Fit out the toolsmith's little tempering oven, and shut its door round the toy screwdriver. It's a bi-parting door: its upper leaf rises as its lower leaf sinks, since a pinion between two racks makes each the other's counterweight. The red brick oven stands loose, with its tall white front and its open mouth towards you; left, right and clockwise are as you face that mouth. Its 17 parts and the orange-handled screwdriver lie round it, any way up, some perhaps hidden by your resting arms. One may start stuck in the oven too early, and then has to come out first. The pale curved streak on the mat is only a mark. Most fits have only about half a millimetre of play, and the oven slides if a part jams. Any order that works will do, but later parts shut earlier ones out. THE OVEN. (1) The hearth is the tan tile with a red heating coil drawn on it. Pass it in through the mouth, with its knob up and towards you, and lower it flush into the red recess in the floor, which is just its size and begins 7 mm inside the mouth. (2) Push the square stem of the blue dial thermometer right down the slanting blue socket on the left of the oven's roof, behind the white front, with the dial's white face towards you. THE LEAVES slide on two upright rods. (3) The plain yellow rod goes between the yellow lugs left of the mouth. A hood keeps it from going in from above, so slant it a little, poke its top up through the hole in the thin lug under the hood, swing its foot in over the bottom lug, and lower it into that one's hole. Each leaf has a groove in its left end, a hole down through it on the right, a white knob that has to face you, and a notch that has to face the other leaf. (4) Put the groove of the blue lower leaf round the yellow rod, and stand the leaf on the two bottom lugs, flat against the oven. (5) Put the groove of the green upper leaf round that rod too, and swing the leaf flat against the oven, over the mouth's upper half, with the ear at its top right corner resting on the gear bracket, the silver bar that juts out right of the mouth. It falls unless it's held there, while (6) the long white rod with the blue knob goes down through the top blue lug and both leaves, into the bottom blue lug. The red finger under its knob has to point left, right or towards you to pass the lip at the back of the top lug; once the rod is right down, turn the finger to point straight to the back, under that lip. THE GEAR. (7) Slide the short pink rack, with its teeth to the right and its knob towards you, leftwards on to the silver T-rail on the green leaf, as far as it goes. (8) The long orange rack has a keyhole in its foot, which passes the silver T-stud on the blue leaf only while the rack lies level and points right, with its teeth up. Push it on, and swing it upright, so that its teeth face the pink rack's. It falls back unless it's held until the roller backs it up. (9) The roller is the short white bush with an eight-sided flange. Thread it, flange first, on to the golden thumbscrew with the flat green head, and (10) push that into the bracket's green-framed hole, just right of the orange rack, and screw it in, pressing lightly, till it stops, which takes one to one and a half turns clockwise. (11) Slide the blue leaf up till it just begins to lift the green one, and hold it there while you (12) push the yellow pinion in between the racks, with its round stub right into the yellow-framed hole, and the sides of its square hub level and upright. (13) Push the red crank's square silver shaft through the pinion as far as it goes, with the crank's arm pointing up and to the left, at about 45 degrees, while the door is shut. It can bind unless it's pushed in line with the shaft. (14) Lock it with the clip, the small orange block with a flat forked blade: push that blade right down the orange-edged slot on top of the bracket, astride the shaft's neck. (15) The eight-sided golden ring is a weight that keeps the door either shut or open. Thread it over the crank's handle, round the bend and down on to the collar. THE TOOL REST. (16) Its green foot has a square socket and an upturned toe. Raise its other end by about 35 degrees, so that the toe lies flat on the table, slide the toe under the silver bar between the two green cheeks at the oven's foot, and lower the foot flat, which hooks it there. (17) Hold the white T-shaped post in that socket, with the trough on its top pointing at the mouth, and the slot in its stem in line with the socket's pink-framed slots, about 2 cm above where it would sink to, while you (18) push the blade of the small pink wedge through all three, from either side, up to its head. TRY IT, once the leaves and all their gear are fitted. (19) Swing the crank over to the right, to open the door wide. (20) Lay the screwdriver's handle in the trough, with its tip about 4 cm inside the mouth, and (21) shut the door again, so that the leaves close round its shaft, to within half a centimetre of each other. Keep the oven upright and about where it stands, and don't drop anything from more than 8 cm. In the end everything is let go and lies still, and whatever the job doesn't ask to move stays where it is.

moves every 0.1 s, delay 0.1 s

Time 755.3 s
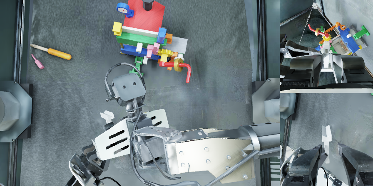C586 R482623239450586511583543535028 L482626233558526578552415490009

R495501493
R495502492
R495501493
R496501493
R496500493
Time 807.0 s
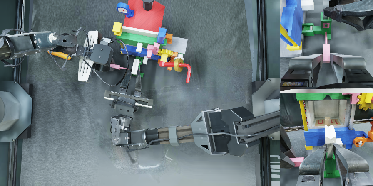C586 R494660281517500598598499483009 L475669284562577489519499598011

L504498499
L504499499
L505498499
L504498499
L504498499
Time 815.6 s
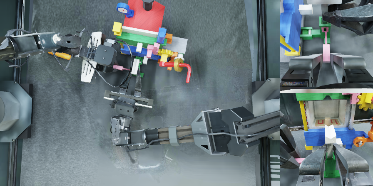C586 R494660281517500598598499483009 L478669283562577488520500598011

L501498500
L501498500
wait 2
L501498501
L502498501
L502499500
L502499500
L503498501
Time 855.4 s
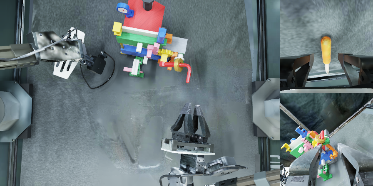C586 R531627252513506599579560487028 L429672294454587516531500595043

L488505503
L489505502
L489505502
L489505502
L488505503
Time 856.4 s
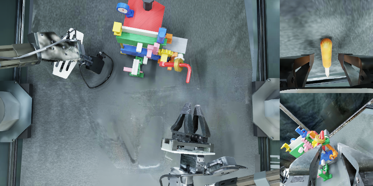C586 R531627252513506599579560487028 L427676295454587516531499595043

L489505502
L489504502
L490502502
L491501501
L491501501
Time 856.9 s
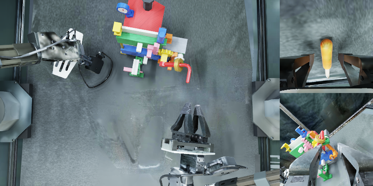C586 R531627252513506599579560487028 L427677295454587516531499595043

L491501501
L491501501
L491501501
L491500501
L491500501
L491500501
L491500501
L491500501
L493501501
L496500500
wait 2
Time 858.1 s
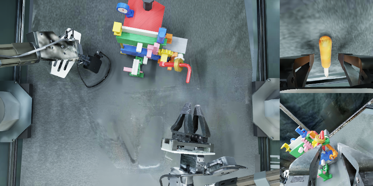C586 R531627252513506599579560487028 L425677295452587515530500595043

hold
hold
L500500501
L499501501
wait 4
L500501500500500500460
L500501500500500500460
L500500500500500500471
L501500500500500500482
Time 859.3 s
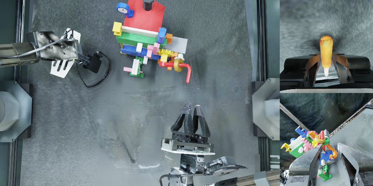C586 R531627252512506599579560487028 L424678295452587515530500595019

L501500500500500500482
L501500500500500500482
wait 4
L501490500
L500480500
L507466498500506499490
L514457497500512498490
L532454488500523498490
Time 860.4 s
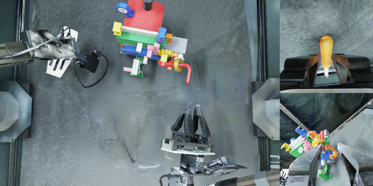C586 R531627252512506599579560487028 L424671295451586515532501595019

L547454479501530497490
L559460470501534497490
L563465466501535498490
L565470463500535498490
L565473462500535498490
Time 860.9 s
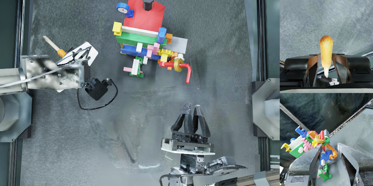C586 R531627252512506599579560487028 L444655284463586535570501571019

L565478460500535498490
L565480457501535498490
L566483456501536498490
L566484455500536498490
L564487466500536498490
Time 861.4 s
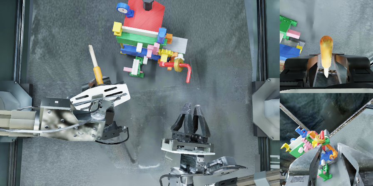C586 R531627252512506599579560487028 L471647267486586548597502526019

L562489476500536497490
L546492497500526497490
L530492513500517497490
L517493522500508497490
L512493525500503497490
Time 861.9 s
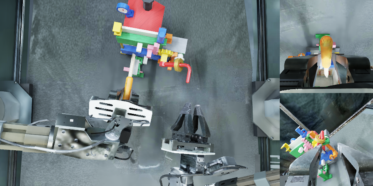C586 R531627252512506599579560487028 L489646263506587549599502485019

L508493516
L507493507
L507492501
L506493499
L506493499
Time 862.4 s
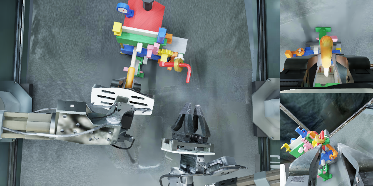C586 R531627252512506599579560487028 L490646269506587549599501485019

L506494499
L506493499
L506493499
L506493499
L506493499
L506493499
L505494499
L503496499
L501497499
L501498499
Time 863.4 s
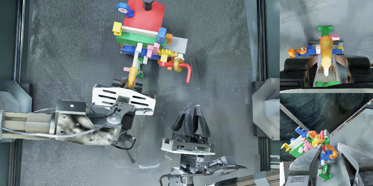C586 R531627252512506599579560487028 L491645269508587549599500484019

L501498499
L501498499
L501498499
L501498499
L501498499
L500498499
L500498499
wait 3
L501499500
L501500502
L501499504
L501499505
L501500506
L501500507
L501501508
L501501508
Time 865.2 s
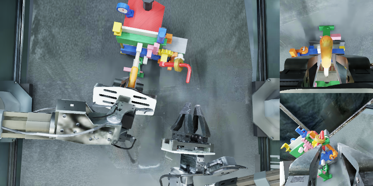C586 R531627252512506599579560487028 L492645269509587549598499482019

L501501508
L501502508
L502503508
L501503508501500501490
L501503508
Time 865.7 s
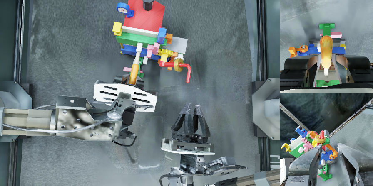C586 R531627252512506599579560487028 L492645271510586549598499482019

L501503508
L501503508
L501503508
L500503508
L501503508
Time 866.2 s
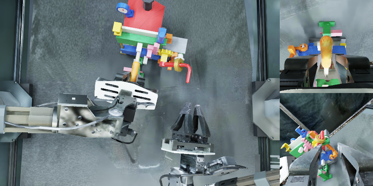C586 R531627252512506599579560487028 L493645273510586550598500482019

L500504508
L500504508
L501503508
L501503508
L501503508
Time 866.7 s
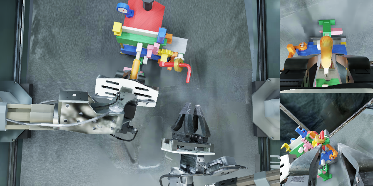C586 R531627252512506599579560487028 L493645274510586550598500482019

L500503508
L500503508
L500503508
L501503508
L501504507
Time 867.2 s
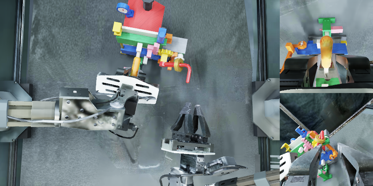C586 R531627252512506599579560487028 L493645276510586550598500482019

L501503507
L500503508
L500503508
L500503508
L500503508
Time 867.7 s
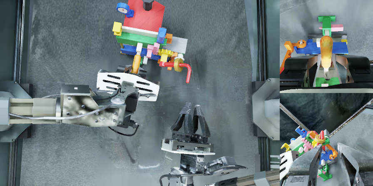C586 R531627252512506599579560487028 L494646278510586550598500482019

L501503507
L501504508
L501504508
L500504506
L499504505
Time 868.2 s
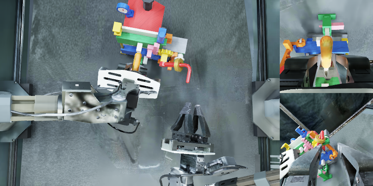C586 R531627252512506599579560487028 L494646279510586550598500482019

L500503504
L499503504
L499503504
L499503504
L499503504
L499503504
L499503504
L499503504
L499502503
L500501501
L500501500
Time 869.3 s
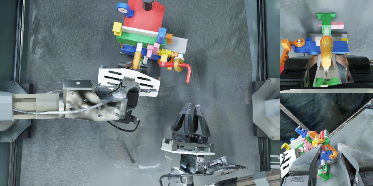C586 R531627252512506599579560487028 L494647280509586550598500482019

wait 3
L500501501
hold
L500501501
L500501500
L499503500
L499503500
L499503500
L498503500
L497504501
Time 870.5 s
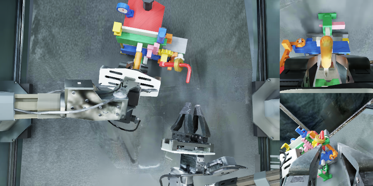C586 R531627252512506599579560487028 L495647281510586550598500482019

L498503501500499500490
L497504501
L496505501
L497505500
L496506500
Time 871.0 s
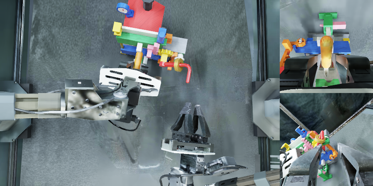C586 R531627252512506599579560487028 L495648281510586550598499482019

L496506500
L496505500
L496505500
L495505501
L495505500
L495505500
L495504500
L495505500
L495505501
L497503500
L498502500
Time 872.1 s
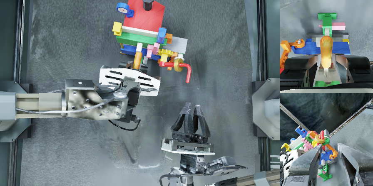C586 R531627252512506599579560487028 L494649281510586550598499482019

L500500500
L500500500
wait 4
L501499500500500499516
L501499500500500499516
L501499500500500499513
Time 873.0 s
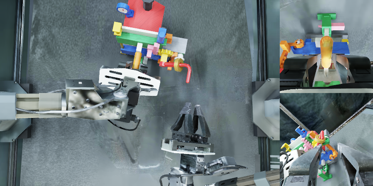C586 R531627252512506599579560487028 L494649281509586550598500483026

hold
hold
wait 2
R496501508 L499491494
R492501517 L498481489
R489503525 L498473485
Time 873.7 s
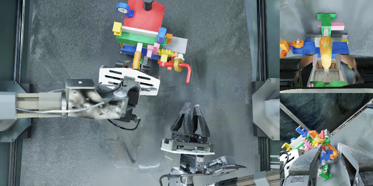C586 R530627253512506599579560487028 L493649281508586550599501484033

R488503531 L501465480
R493502522 L496462476498496496500
R496501512 L490461473496490495500
R499500504 L470468468492478493500
L454474463489469491500
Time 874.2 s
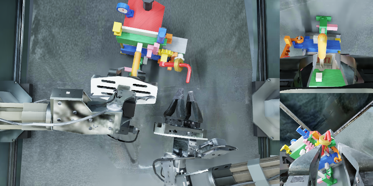C586 R527628261512506599579560487028 L490638273504587548600498494033

L440484462487464491500
L433492462486464492500
R501500502 L431496464485463492500
L431498464485462492500
L431498463485461492500
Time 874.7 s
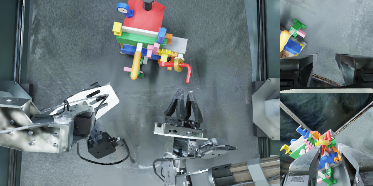C586 R527628261512505599579560487028 L464632258495595530585488552033

L432497462485461492500
L434495461485463493500
L434495461485465493500
L443495466488473495500
L451496471491480497500
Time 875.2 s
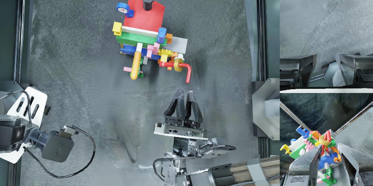C586 R527628261512505599579560487028 L436629241499600506536495593033

L470500482496491500500
L486502491
L496504497
L499504498
L500503498
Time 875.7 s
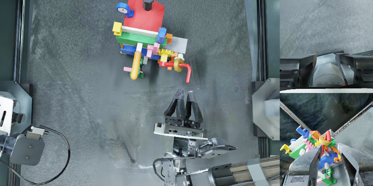C586 R527628261512505599579560487028 L426627235502600501524499597033

L500503498
L500503498
L500503498
L500503498
L500503498
L500503498
L500503498
L500503498
L500503498
L500503498
L500503498
L500503498
L500503498
L500503498
L500503498
L500502499
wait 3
R500501503
R501501507
R501501509
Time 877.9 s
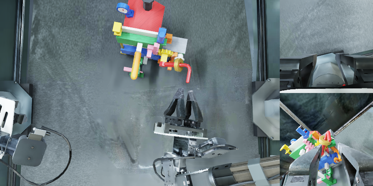C586 R527628262512505599579560487028 L426628235501600501525499597033

R501501510
R501501508
R501501507
R501501506500500500494
R501501506500500501494
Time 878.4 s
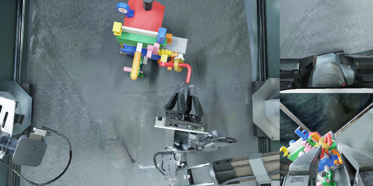C586 R527628265512506599579559487028 L426628235501600501525499597033

R501501506
R501501506
R501501507
R501501507
R501501506
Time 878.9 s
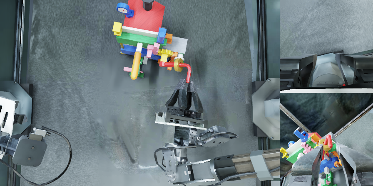C586 R527628267512506599579559487023 L426628235501600501525499597033

R501500506
R501501507
R501501507
R501501505500500500485
R500501502500500500485
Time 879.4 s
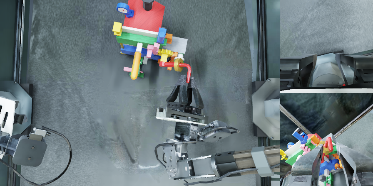C586 R528629270512506599579559487020 L426628235500600501525499597033

R500500501501500500491
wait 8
R499500500
R498498500499500499500
R497498501
R496497501499500498500
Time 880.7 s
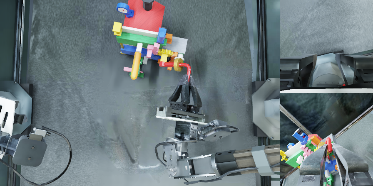C586 R528628270512505599580559487008 L426628235500600501525499597033

R495496501499500497500
R494495501
R494495501499500498500
R494495501498500497500
R494495501498500496500
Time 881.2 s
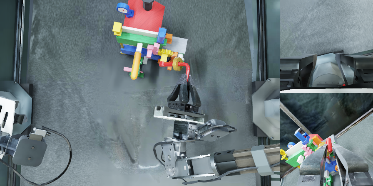C586 R526627270512505599582556487008 L426628235500600501525499597033

R494495501498500495500
R493495501498500495500
R495496501499500497500
R494497500499500497500
R494497500499500496500
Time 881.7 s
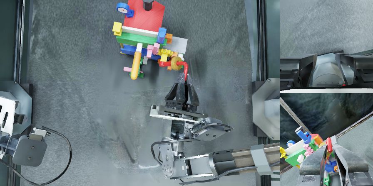C586 R525625271513506599586549486008 L426628235501600501525499597033

R493496501498500495500
R493496501498500495500
R494497500499500497500
R494498500499500497500
R493497501499500496500
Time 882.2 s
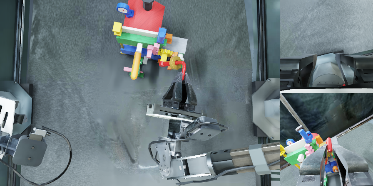C586 R524624271513506599589543485008 L426628235501600501525499597033

R492497501498500495500
R492497501498500495500
R494497501499499497500
R494498501499500497500
R493497501499500496500
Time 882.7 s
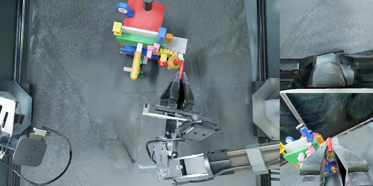C586 R522623271514506599592536485008 L426628235501600501525499597033

R492497501498500495500
R491497501498499495500
R493498501499499497500
R493498501499499497500
R492498501498500496500
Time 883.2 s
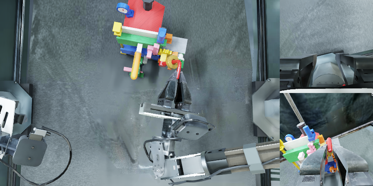C586 R520622271514506599594529484008 L426628235501600501525499597033

R491498501498500495500
R500500500500500500500
R500500500500500500500
hold
hold
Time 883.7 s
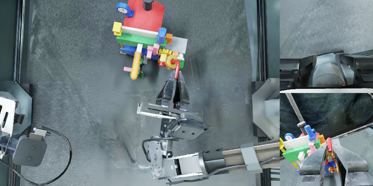C586 R519622271515506599595525484008 L426628235501600501525499597033

hold
R497499501
R495499500498499501500
R495499501
R494498501498500499500
R493498501499500497500
